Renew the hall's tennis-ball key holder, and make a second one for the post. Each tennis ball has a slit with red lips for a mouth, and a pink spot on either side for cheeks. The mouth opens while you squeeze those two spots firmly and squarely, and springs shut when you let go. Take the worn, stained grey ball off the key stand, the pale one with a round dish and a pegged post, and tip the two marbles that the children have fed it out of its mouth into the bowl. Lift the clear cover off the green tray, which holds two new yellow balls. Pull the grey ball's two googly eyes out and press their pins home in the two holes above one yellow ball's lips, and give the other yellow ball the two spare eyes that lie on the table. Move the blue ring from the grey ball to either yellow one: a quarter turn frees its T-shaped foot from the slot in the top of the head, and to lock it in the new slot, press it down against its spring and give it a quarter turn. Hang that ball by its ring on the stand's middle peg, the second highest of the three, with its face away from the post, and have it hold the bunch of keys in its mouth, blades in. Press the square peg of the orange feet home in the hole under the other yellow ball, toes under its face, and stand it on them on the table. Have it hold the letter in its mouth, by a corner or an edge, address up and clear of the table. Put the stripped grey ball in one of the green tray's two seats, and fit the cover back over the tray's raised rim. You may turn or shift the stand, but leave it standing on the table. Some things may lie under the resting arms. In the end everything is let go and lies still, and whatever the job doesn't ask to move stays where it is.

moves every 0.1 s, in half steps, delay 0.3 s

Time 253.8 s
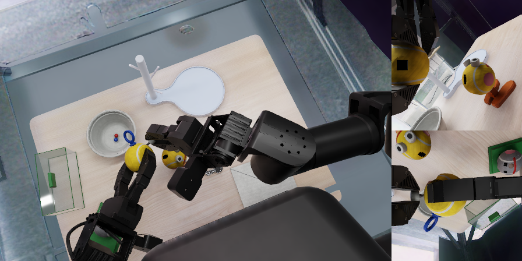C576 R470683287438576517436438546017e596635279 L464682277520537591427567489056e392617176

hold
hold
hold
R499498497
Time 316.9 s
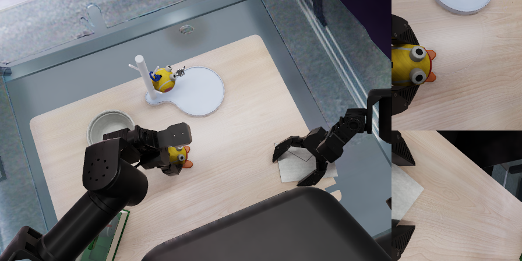C576 R563729269451574453431500572093e627615266 L483717280530595508518502402056e421648206

L501506494
L501506494
L501506494
L501506494
R500478500 L501506494
R500458500 L501506494
R516456508508496502460 L501506494
R529464513514494504460 L501506494
R545464521519490507460 L501506494
R552464531524488509477 L501506494
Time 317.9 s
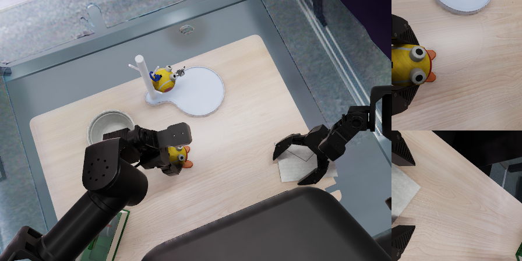C576 R563725270451574455431498572090e629610267 L483717280530595508518502402056e421648206

R544474523517492506490 L501506494
R544476523517492506500 L501506494
R551472528524488509500 L501506494
R545478526520490505500 L501506494
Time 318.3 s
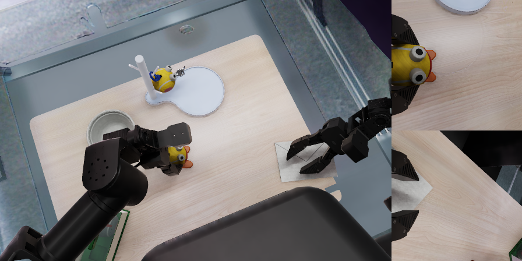C576 R570718276448578464428483567048e632600269 L483717280530595508518502402056e421648206

R545482521519492507500 L501506494
R551482524526490514500 L501506494
R561492526528488515500 L501506494
R557500520527490517500 L501506494
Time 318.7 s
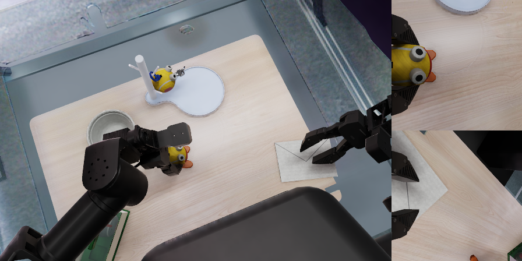C576 R577713282445579473426469559046e632594270 L483717280530595508518502402056e421648206

R549510514526492519500 L501506494
R548520507526492519500 L501506494
R542526504526492519500 L501506494
R542526504525494518500 L501506494
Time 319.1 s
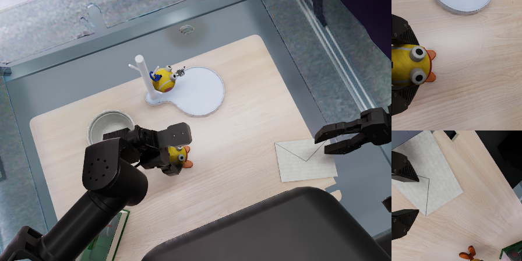C576 R587711289436575486428446544046e633592270 L483717280530595508518502402056e421648206

R542528504526494521500 L501506494
R540528503523494517500 L501506494
R527522499513496510500 L501506494
R522516506512498508500 L501506494
